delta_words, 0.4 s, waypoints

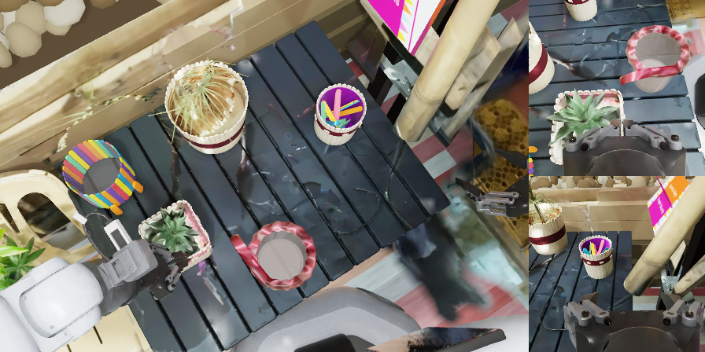R 363 835 259, -47 60 65, 82 3 57, 90. L -131 889 107, 40 88 27, 51 4 -86, 4. Camera 1036, 0 96 28, 100 0 0

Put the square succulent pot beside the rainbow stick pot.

L left 51 down 8 away 153 tipaway 0 close 4
